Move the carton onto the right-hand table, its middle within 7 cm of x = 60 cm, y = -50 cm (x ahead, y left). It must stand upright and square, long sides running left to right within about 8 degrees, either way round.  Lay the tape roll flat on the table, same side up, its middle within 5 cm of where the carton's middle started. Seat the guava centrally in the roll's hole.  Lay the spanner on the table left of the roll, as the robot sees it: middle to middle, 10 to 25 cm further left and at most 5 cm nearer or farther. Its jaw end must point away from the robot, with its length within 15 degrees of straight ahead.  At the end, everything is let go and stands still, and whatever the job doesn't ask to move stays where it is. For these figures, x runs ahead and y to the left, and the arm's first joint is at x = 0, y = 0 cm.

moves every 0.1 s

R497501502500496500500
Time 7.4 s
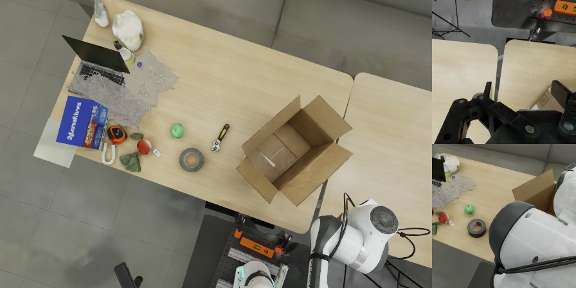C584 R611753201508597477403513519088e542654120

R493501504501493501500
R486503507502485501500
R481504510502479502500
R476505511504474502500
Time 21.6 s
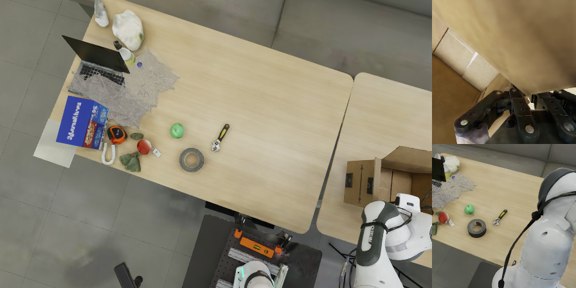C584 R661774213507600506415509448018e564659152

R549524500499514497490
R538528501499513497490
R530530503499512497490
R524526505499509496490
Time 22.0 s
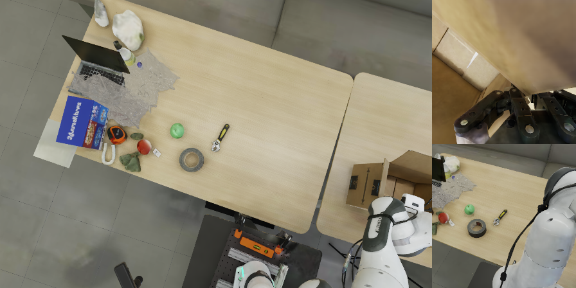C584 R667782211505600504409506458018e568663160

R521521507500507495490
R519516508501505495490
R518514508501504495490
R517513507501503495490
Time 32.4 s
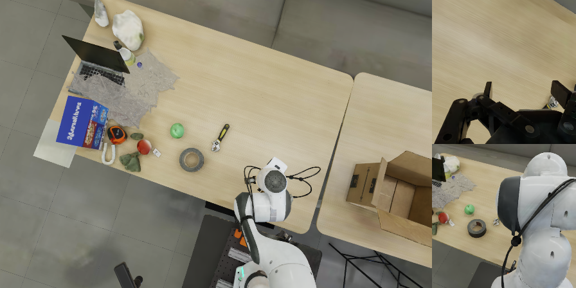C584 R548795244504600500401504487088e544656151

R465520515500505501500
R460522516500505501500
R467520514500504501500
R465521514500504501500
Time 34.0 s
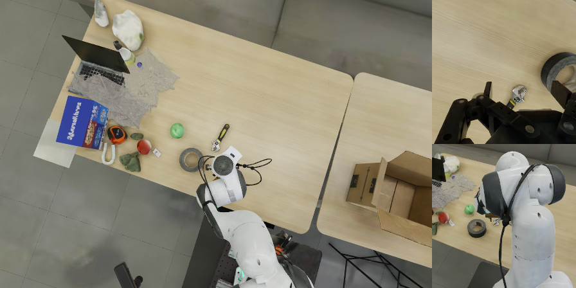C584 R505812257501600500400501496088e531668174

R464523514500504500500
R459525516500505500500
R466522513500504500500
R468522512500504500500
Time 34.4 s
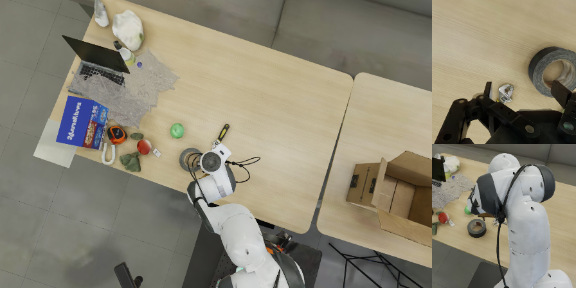C584 R494817260500600500400500499088e527673179

R472521512500504500500
R475519511500504500500
R477518510500503500500
R481516508
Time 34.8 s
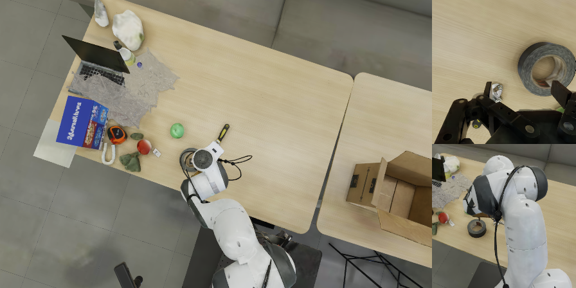C584 R487820263500600501400500501088e523677183

R486514506
R489512505
R491511504
R492511503499503499500
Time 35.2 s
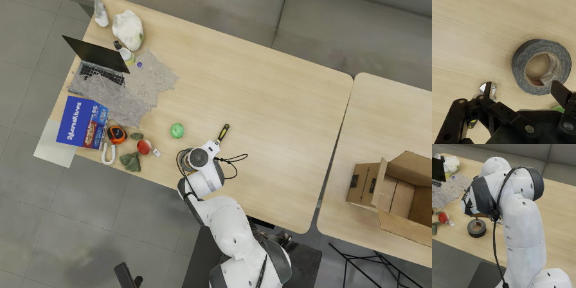C584 R483822264499600501400499501088e521679185

R492511502499503499500
R492511501499503499500
R492511501
R495509500
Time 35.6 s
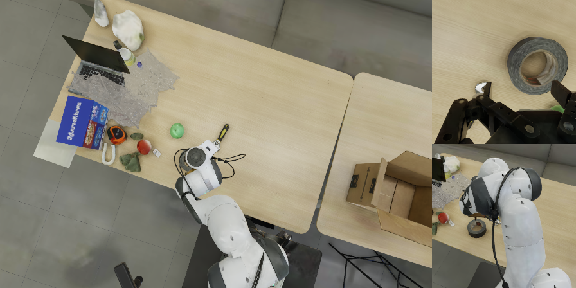C584 R480823265499600501400499502088e520681186

R498508499
R500507499
R502507498
R502506498
R502506498
R502506498
R502506498
R502507497
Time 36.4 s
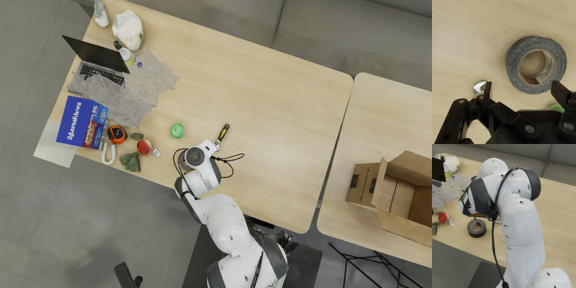C584 R479823266499600501400499502088e520681186

R502507497
R502506497
R502505498
R502504499
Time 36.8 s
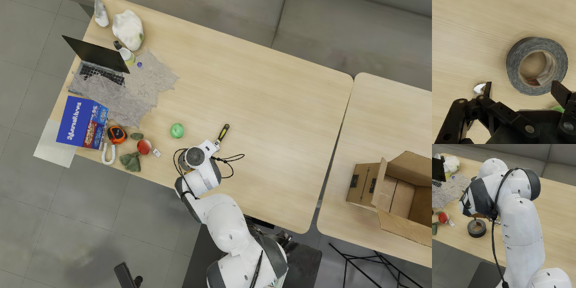C584 R480824265499600501400499503088e520682186

R502503499
R502503499
R502503498
R502504498
R502504498
R502504498
R502504498
R502504498
R502503498
R502502499
hold
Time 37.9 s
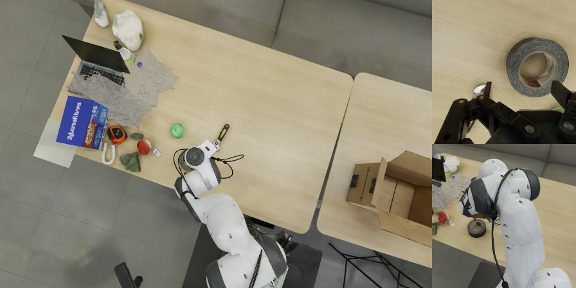C584 R479825265499600500400499504088e520682187

hold
R502499500
R502509500499500499474
R502519500500500499474
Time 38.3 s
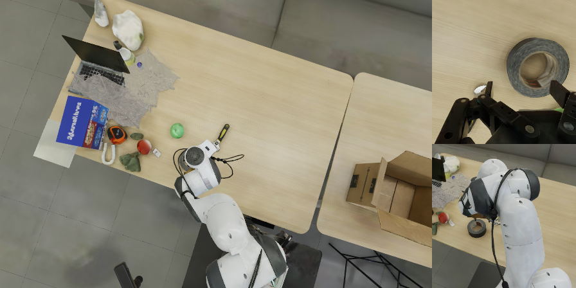C584 R480826265500600500400500504080e519683187

R501533500500500499477
R500541501500500500487
R499538504
R498534507
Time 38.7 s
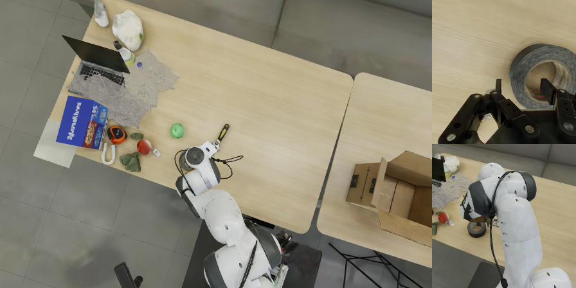C584 R480836263501600497400501504062e517688191

R498529508503499501500
R498523508504499501500
R498520507504499501500
R498513506503499501500
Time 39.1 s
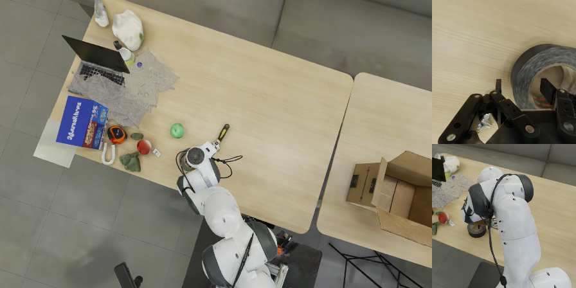C584 R480843263501600497400501504062e516693194

R498511506503500501500
R498509506503500501500
R499510506503500501500
R499511506503500501500
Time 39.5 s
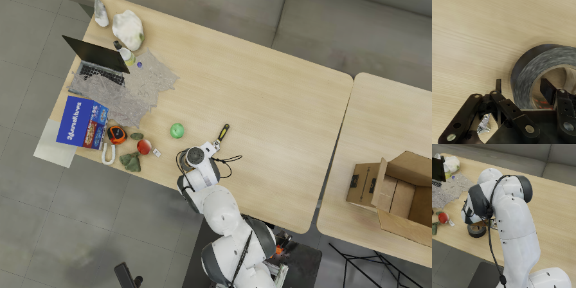C584 R480845264501600497400501504062e516695195

R499512505504500501500
R499511505504499501500
R499508505503499501500
R499505505503499501500
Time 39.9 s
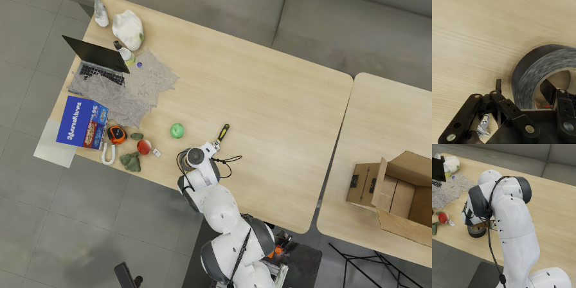C584 R480848264501600497400501504062e515696195

R499502505503500501500
R499501505503500501500
R499501504503500501500
R500501504503500501500
R500501504503500501500
R500501504503499501500
R500501504503499501500
R499501503503499501500
R499501503503499501500
R499501503503500501500
R500501503503500501500
R500501504503500501500
R500501504503499501500
R500501504503499501500
R500501503503499501500
R500501503503499501500
R500501503503499501500
R500501503503500501500
R500501503503500501500
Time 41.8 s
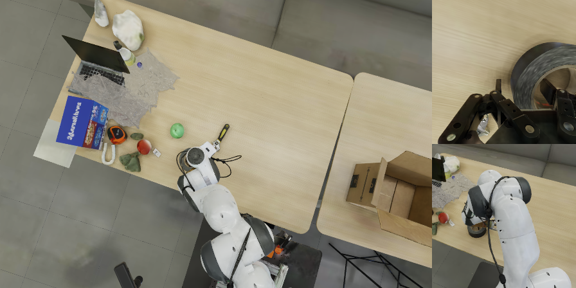C584 R480848265501600498400501504062e515697196

R500501502
hold
hold
R500501501502500501460
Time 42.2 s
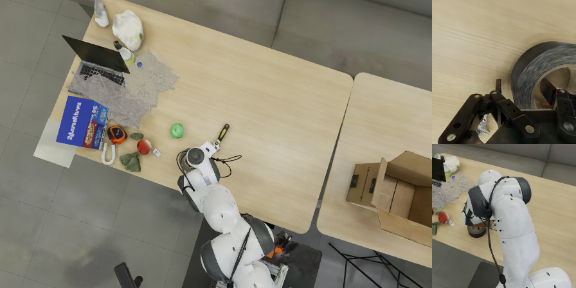C584 R480848265501600499400501504061e515697196

R500501501502500501460
R501501500501500500460
R501501499501500500460
R501500499501500500462
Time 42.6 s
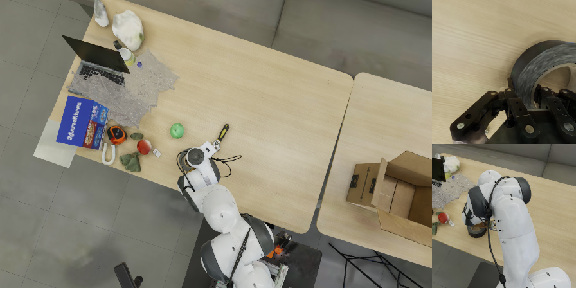C584 R480848265500600499400501504030e515697196

R501500499501500500471
R501500499501500500471
R502490499501500500471
R503480500
R517464501
R531449501
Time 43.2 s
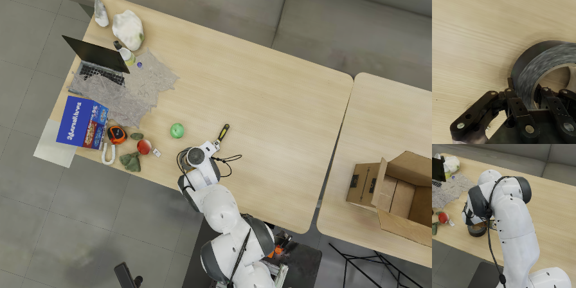C584 R481846267501600500400501504030e516695195

R544450499
R553456496
R557465492498498501490
R543475490497497501490
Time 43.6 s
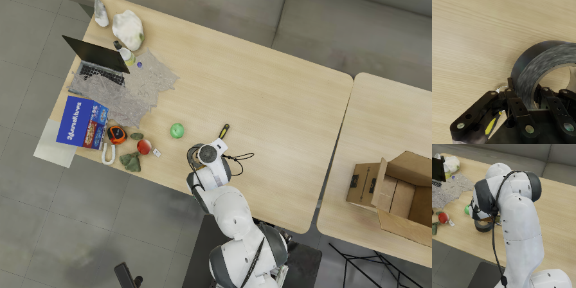C584 R494836269501600502400501507030e522688193

R541482489497497501490
R538485490498497501490
R542486492498497501490
R533486493499497501490
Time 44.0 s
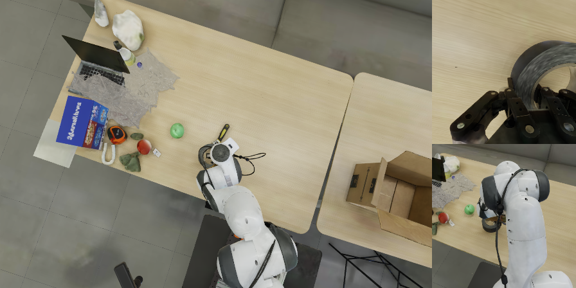C584 R507835269502600500400502507030e528686192

R536486495499497502490
R539486496500497502490
R544487497500497502490
R535487497500497502490
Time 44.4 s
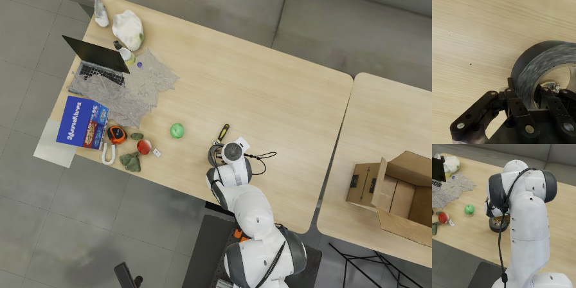C584 R519835269502600499400502506030e533684193

R536488497501497502490
R536488498501497502490
R541488498501497502490
R533488498501497502490
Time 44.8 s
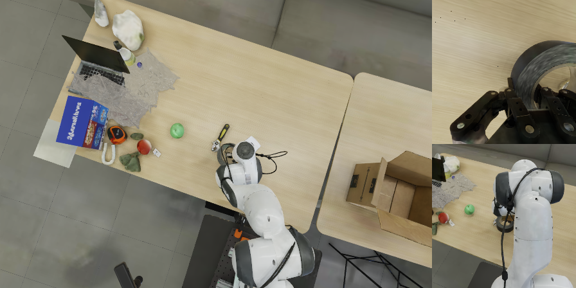C584 R530835270502600499400502506030e538684193

R536488499501497502490
R537488499501497502490
R541488500501497502490
R533488499501497502490
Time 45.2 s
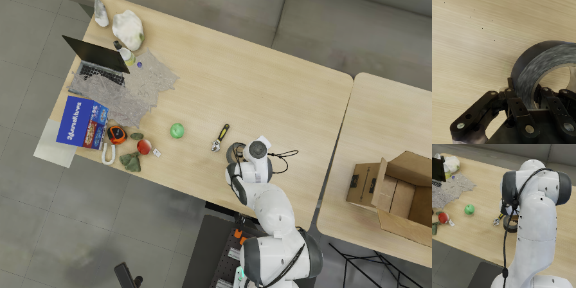C584 R542835270502600498400502506030e544684193

R535488500501497502490
R537489501502497502490
R541489502502497502490
R533489502502498502490
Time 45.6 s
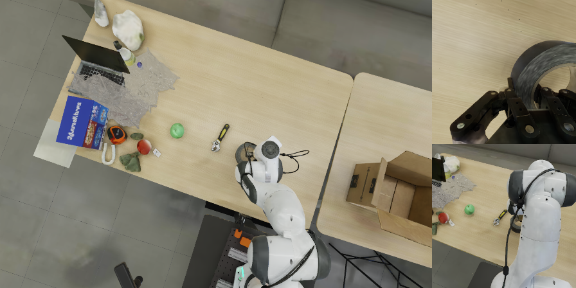C584 R554835270502600499400502506030e549684193

R535489504501498502490
R537489506501497502490
R541490507501497502490
R533491506501497502490
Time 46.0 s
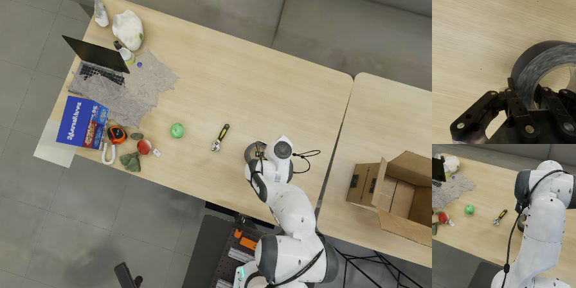C584 R565834271502600500400502506030e554684193

R535494505500498502490
R537497505500498502490
R542499506500498502490
R534500506499498502490
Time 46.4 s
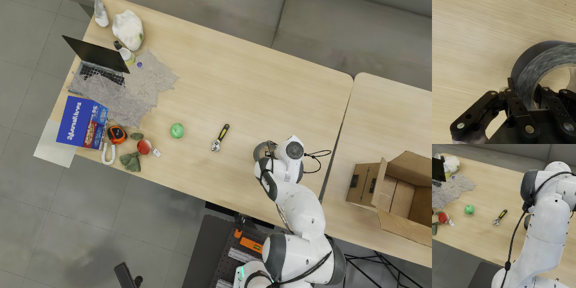C584 R577834271502600501400502506030e559685192

R535504506499498503490
R535508507499497503490
R536510507499497503490
R526507506499498503490
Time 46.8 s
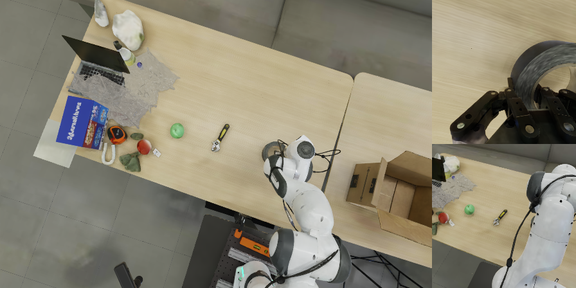C584 R588837272502600501400502505030e564688194

R518512506499498503490
R510514506499498503490
R506515506499498503490
R504511505499498503490
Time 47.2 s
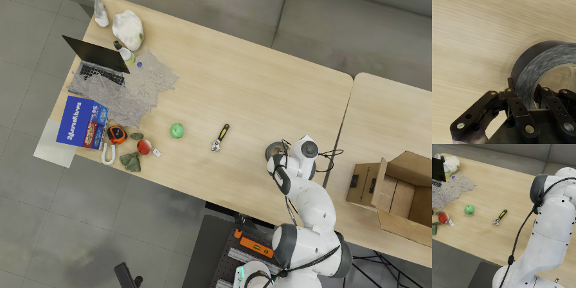C584 R592842272502600500400502506030e567693196

R503509505500498503490
R503507505500498502490
R502503505501498502490
R501503505501498502490
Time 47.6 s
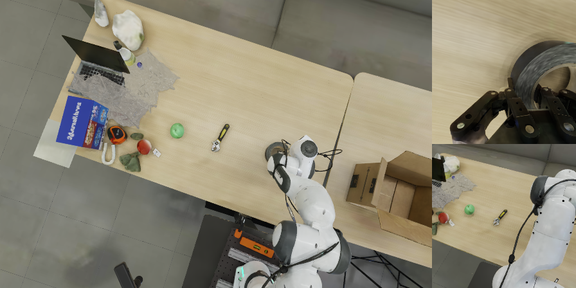C584 R592845272502600499400502506030e567695197

R501503505501498502490
R501503505501498502490
R501505505501498502490
R502506506502498502490
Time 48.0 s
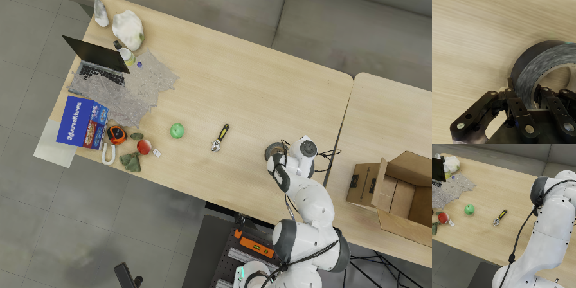C584 R592847272502600498400502505030e568697198

R502505506502498502490
R502502506502498502490
R501502506502498502490
R501502506502498502490
R501502505502498502490
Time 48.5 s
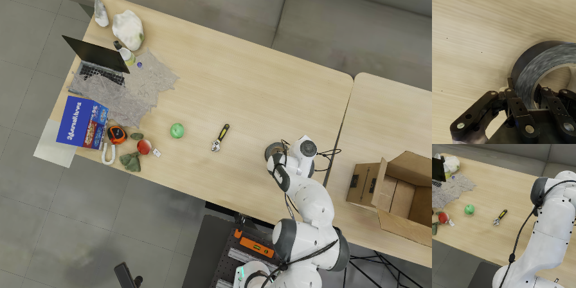C584 R592848272502600498400502505030e568697198

R501502505
R501502505
R501502504
R501502504
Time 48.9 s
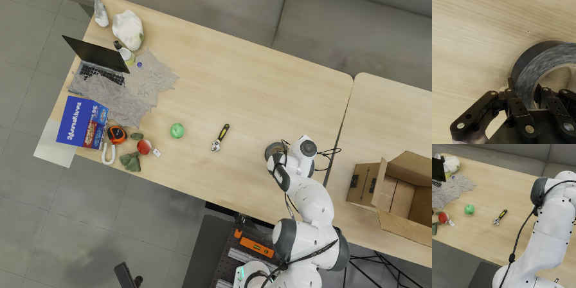C584 R592848272501600498400501504030e568697198

R501502504
R501502504
R501502504
R501502503
R500502503
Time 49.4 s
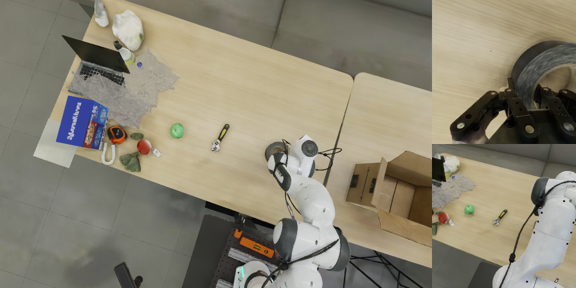C584 R593848273501600499400501504030e568698198

R499502501
R498502501
R498502500
R498502500
R498501500500500500540
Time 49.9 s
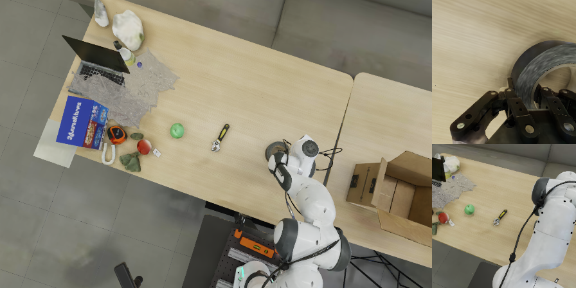C584 R593848273500600500400500504030e569698198

R498501500500500500540
R498501500500500500540
R498501500500500500540
R497499499500500500540
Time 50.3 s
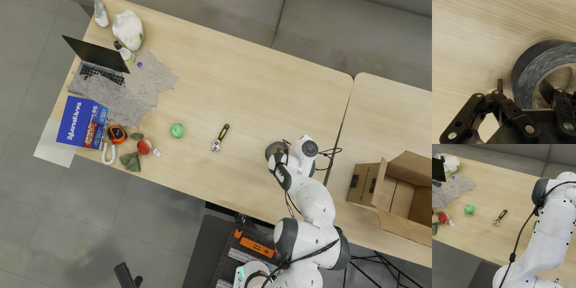C584 R593848274500600500400500504063e569698198

R497498499500500500530
R497498499500500501521
R497498498500500501511
R497498498
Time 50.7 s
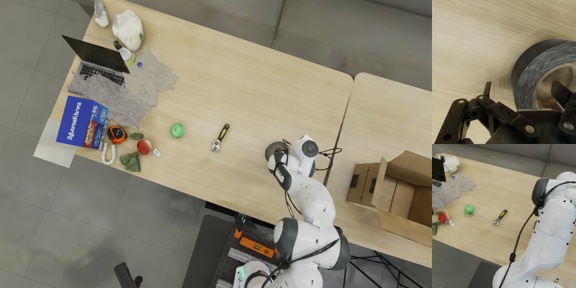C584 R593848274500600500400500504089e569699198

R497498498
R497498498
R497498498
R497498498
R497498498
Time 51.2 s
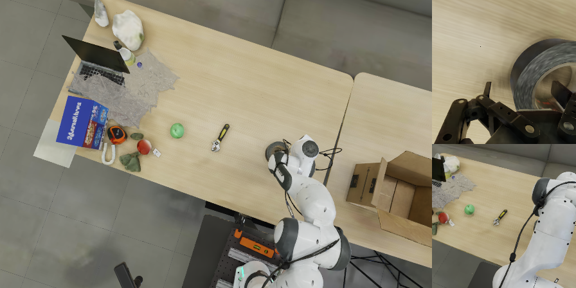C584 R593848274500600501400500504089e569698198

R498498498
R499498498
R499498497
R499498497
R499498497
R499498497
R499498497
R499498497
R499498497
R499498497
R499498498
R500498498
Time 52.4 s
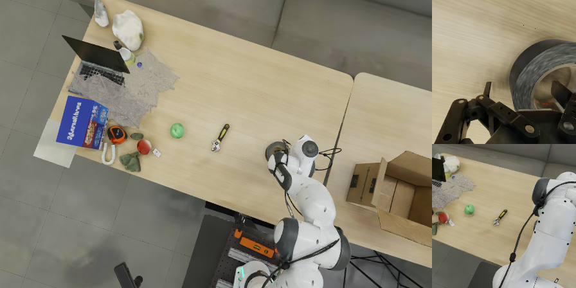C584 R593848274500600500400500504089e569698198

R500497499
R500497499
R500487499
R500476499
R497455499
R494438498
R480441497498501501500
